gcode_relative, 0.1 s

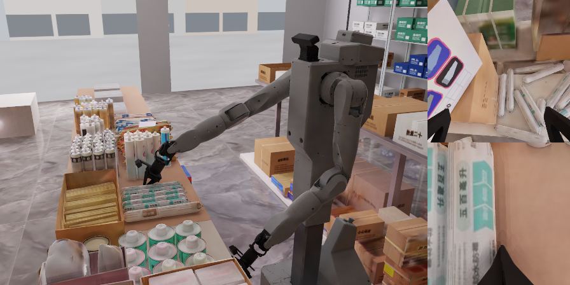R 905 -79 28, 56 -6 -83, -9 -100 1, 0. L 592 302 -298, 77 12 -63, 1 -99 -17, 89. Base. Camera 1135 1639 874, -30 -89 -34, -95 32 0

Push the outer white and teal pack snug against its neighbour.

T1 G91 G1 X0.2 Y-5.3 Z1.8
